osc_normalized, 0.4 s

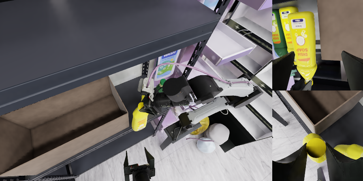R 119 -157 300, 53 69 -49, 80 -60 2, 32. L -12 -62 128, 80 -17 -57, 28 96 10, 86. Camera -86 -22 800, 48 -26 -84, -47 -88 0

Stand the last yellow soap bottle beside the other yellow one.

[0.320, 0.031, -0.084, -0.031, -0.015, 0.024, 1.00, 0.000, 0.000, 0.000, 0.000, 0.000, 0.000, -1.00]
